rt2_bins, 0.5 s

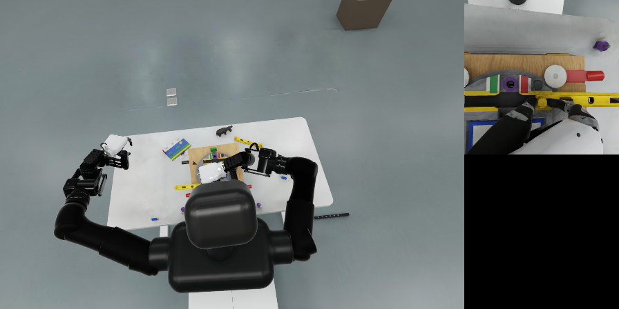R 323 55 106, -7 15 -99, -9 98 15, 11, tips -3 147 195, -4 163 211, -20 118 166, -41 123 160, -62 131 156. L 512 415 174, 27 -25 -93, 92 -20 32, 32, tips 13 116 202, 14 168 216, 27 115 170, 49 119 164, 70 124 158. Camera -108 -35 1151, 49 -3 -87, -8 -100 -1

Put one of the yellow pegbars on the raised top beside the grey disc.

0 129 121 128 128 128 128 255 128 128 128 128 128 128 128 128 128 128 128 128 128 128 128 128 128 128 128 128 128 175 128 128 128 128 128 128 128 128 128 128 128 128 128 128 128
